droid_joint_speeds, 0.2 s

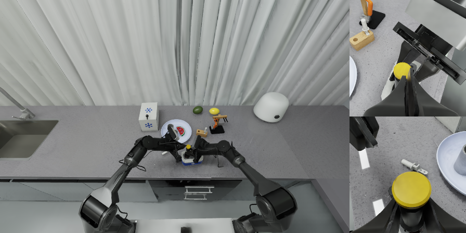R joints 19 88 -64 62 46 -84, 323 -37 126, 30 75 -59, 93 -38 -2, 22. L joints -27 86 -82 -45 53 54, 304 -1 202, 28 -74 -61, -93 -38 3, 0. Camera -64 31 822, 69 0 -73, -2 -100 -2

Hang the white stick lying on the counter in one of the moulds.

[-0.02, -0.02, -0.10, -0.11, 0.06, 0.15, 1.00, -0.03, -0.39, 0.48, 0.49, -0.42, -0.67, 1.00]
